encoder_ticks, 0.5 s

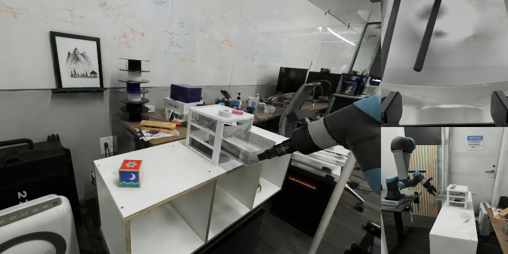R joints -204 -70 149 -213 -74 -16, 500 1 390, 72 -1 -69, -2 -100 -1, 69. Camera 250 544 654, 72 -60 -34, -61 -78 8
-273,1256,3743,-377,1211,1863,69

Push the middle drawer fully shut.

-247,1281,3685,-347,1193,1883,69
